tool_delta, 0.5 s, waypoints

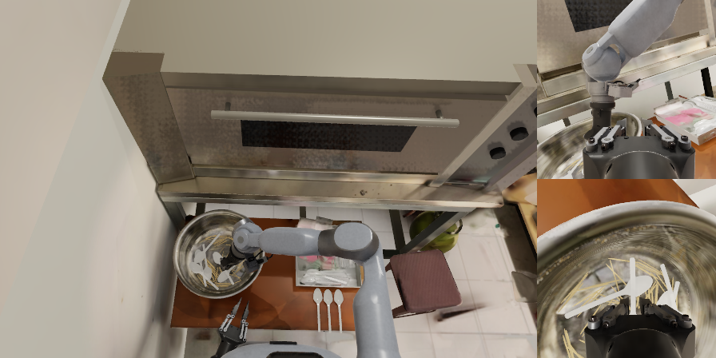R -136 1293 338, -35 93 -10, -79 -35 -50, 17. L -51 1125 189, 33 11 94, 91 24 -34, 24. Camera 1316, 2 87 50, 100 -2 0

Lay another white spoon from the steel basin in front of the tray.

R498499500500500499483 L500500500500500500501
